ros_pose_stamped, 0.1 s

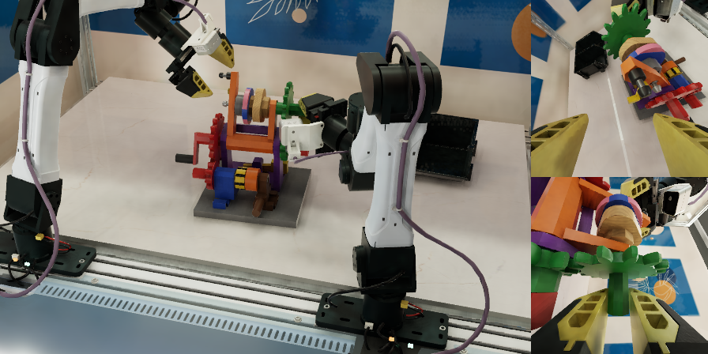R 343 -95 184, 65 76 5, -7 -1 100, 22. L 381 90 213, 7 -74 -67, -90 24 -37, 79. Camera -816 -344 756, 82 23 -52, 27 -96 0
right_pose: {position: {x: 0.3431, y: -0.0946, z: 0.1838}, orientation: {x: 0.225, y: 0.652, z: 0.672, w: 0.269}}
right_gripper: {position: 0.0218}
left_pose: {position: {x: 0.3809, y: 0.0895, z: 0.2126}, orientation: {x: 0.498, y: -0.765, z: 0.363, w: 0.188}}
left_gripper: {position: 0.0792}

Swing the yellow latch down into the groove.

right_pose: {position: {x: 0.3415, y: -0.0931, z: 0.1848}, orientation: {x: 0.221, y: 0.653, z: 0.674, w: 0.266}}
right_gripper: {position: 0.0000}
left_pose: {position: {x: 0.3808, y: 0.0895, z: 0.2125}, orientation: {x: 0.498, y: -0.765, z: 0.363, w: 0.188}}
left_gripper: {position: 0.0386}
